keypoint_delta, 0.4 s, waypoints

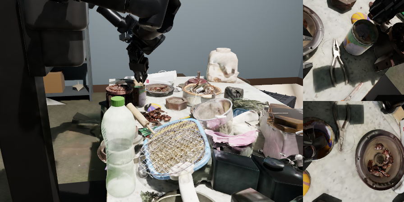R -48 341 1238, 10 91 41, 94 5 -34, 19. L -80 324 1452, 10 81 -58, -85 37 38, 34. Camera 476, 0 34 94, 100 -1 0

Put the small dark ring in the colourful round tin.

R476495511506504492493504495 L500500500503498498496502502
